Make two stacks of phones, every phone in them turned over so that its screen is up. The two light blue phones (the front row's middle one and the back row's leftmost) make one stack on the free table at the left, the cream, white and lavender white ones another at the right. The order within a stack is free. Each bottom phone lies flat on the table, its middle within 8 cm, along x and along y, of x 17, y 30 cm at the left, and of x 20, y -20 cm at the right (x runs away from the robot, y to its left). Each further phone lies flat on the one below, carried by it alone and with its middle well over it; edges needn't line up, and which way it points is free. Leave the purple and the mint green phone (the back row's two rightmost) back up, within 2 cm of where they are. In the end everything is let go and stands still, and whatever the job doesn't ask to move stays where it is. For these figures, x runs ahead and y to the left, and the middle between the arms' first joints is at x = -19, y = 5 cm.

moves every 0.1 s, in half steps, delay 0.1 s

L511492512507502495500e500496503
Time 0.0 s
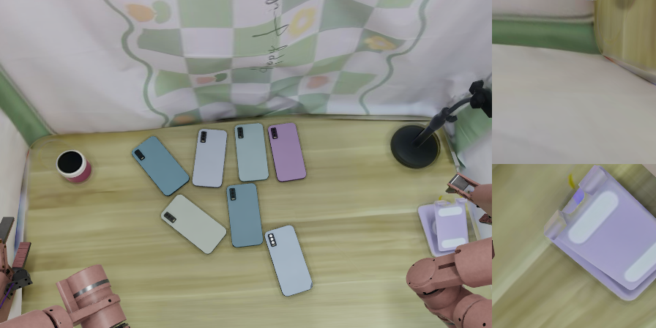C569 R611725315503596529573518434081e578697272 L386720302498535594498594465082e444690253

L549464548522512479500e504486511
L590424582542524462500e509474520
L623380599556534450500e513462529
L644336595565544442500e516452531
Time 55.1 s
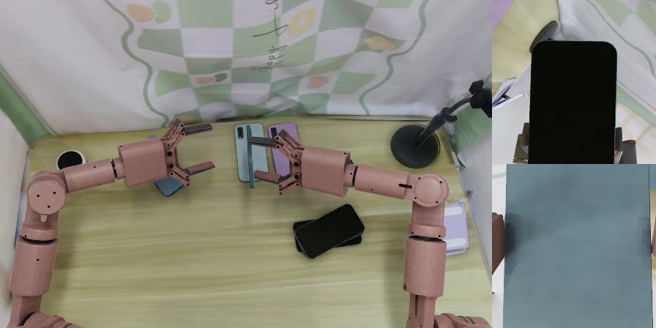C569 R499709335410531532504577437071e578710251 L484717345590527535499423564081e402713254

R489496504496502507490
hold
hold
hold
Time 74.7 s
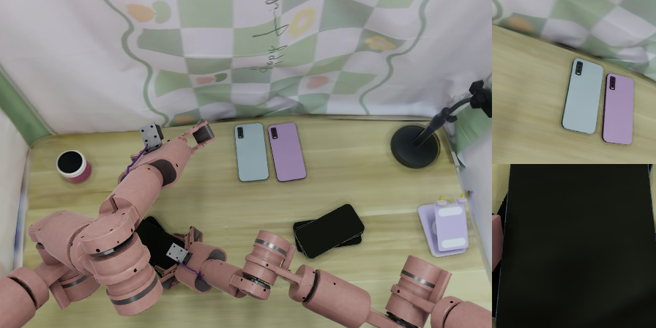C569 R454751295444577531548500588078e564697257 L471680335511573567589462525080e425671288

hold
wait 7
R500496500
R502492501
R503474500
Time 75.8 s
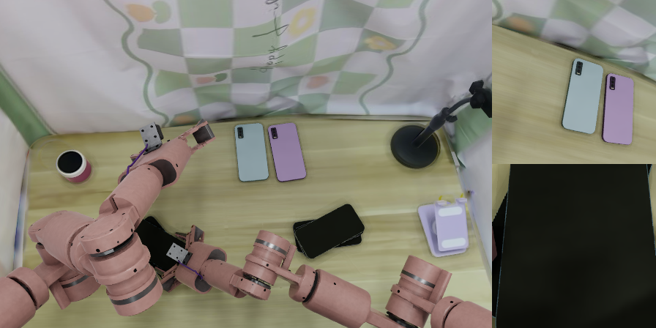C569 R454750294444577530548500588079e564697257 L471680335511573567589462525080e425671288

R505460497
R522436489
R536416481
R546412476
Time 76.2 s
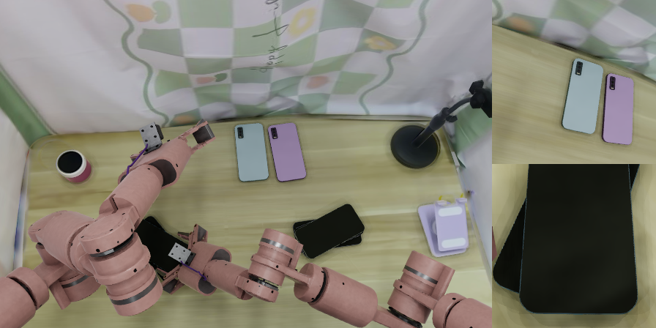C569 R459737291444577530548500588079e565696260 L471680335511573567589462525080e425671288

R554414472e517490530
R541440479e512490523
R525464489
R512486495
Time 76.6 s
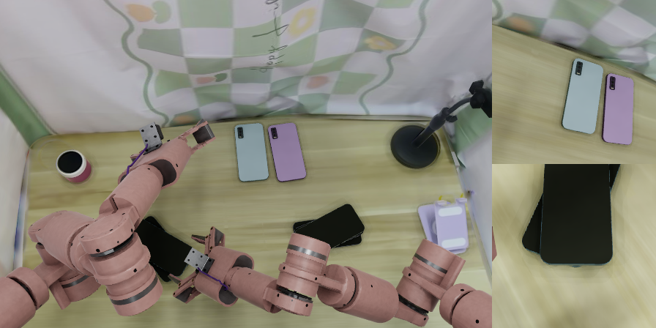C569 R468724287444577530548500588079e568695264 L471680335511573567589462525080e425671288

hold
hold
hold
hold
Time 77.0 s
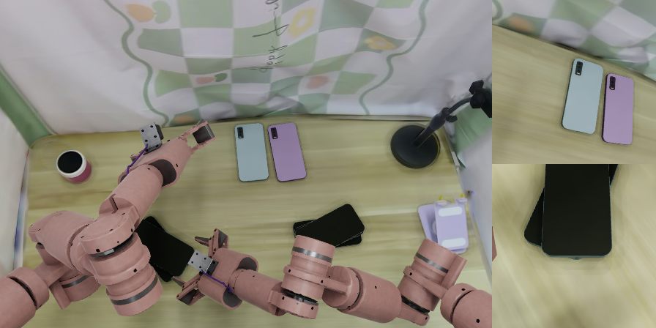C569 R468723286444577531547500588079e568695264 L471680335511573567589462525080e425671288

hold
hold
hold
hold
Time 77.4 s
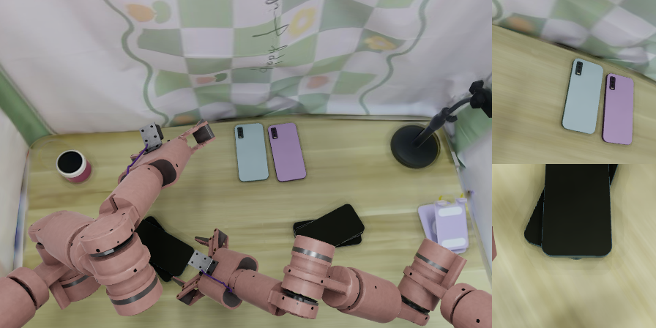C569 R468723286444577531548500588079e568695264 L471680335511573567589462525080e425671288

hold
hold
hold
hold
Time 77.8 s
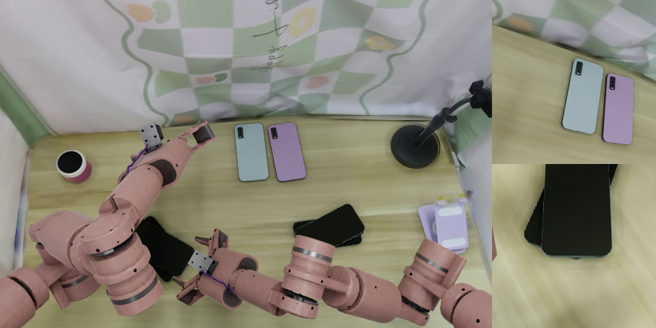C569 R468723286444577531548500588079e568695264 L471680335511573567589462525080e425671288

hold
hold
hold
hold
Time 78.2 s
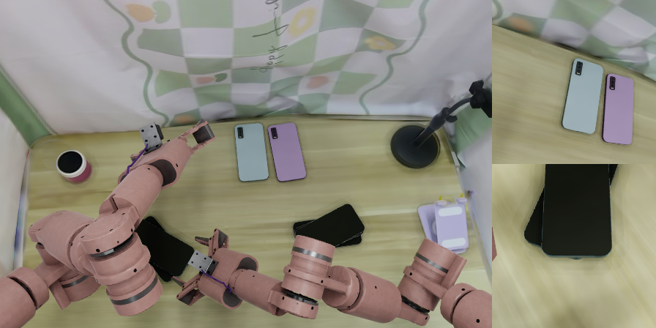C569 R468723286444577531548500588079e568695264 L471680335511573567589462525080e425671288

done
